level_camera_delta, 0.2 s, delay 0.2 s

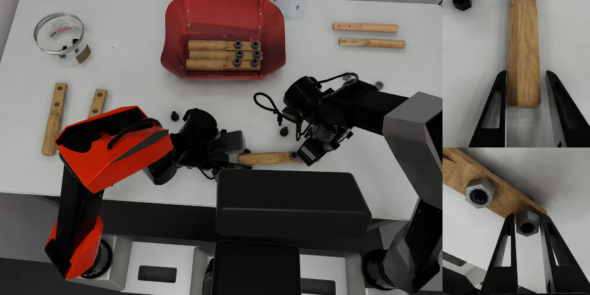R 227 765 274, 0 100 0, 74 0 67, 19. L 69 785 263, 86 50 6, 7 0 -100, 33. Camera 800, 1 94 35, 100 -1 0

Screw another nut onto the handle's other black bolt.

R499502501500607500481 L500500500500500500499
